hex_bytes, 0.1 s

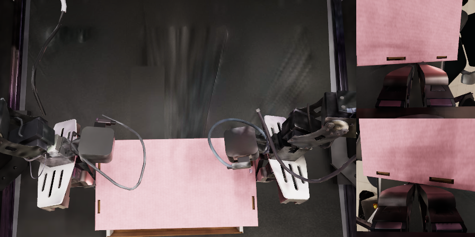R 157 546 -53, -24 85 -46, -4 46 89, 0. L -164 540 -59, 30 85 -43, 5 -47 -88, 0. Camera 717, 0 99 12, 100 0 0

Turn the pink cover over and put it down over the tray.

7F77AA83D8077FA7EBFFF7E386582F7FC7FD819FFF
